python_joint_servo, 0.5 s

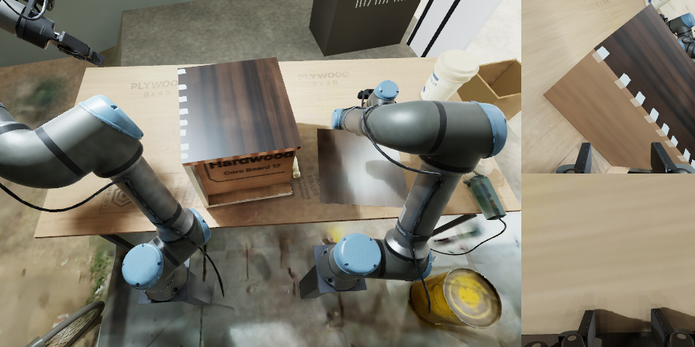R joints -96 -118 -110 -29 91 -1, 602 -504 13, 25 -3 -97, -10 -99 0, 49. L joints -48 -109 -47 -148 58 87, 521 405 481, 1 -73 -68, -57 -57 59, 53. Camera -162 -15 1014, 48 -3 -88, -6 -100 0
right.servo_j([-1.680, -2.053, -1.923, -0.503, 1.586, -0.011])
right.gripper.move(0.049)
left.servo_j([-0.829, -1.904, -0.822, -2.585, 1.013, 1.523])
left.gripper.move(0.053)

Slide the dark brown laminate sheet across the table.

right.servo_j([-1.681, -2.028, -1.965, -0.487, 1.587, -0.013])
